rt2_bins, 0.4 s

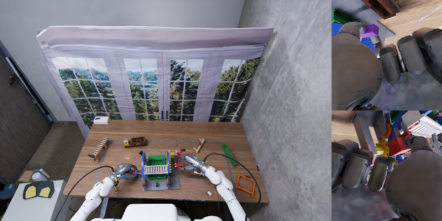R 466 -133 141, -4 65 -75, -100 -8 -1, 19, tips -69 -147 225, -68 -175 226, -35 -148 128, -15 -150 123, 1 -156 117. L 439 182 70, 3 -50 -86, 100 5 1, 11, tips -53 160 216, -53 179 218, -27 155 120, -5 155 118, 13 161 109. Camera -129 -55 1312, 70 1 -71, 1 -100 -1

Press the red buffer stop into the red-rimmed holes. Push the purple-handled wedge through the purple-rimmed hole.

0 127 151 128 137 132 124 255 128 128 128 128 128 128 128 128 128 128 128 128 128 128 128 128 128 128 128 128 128 255 128 128 128 128 128 128 128 128 128 128 128 128 128 128 128
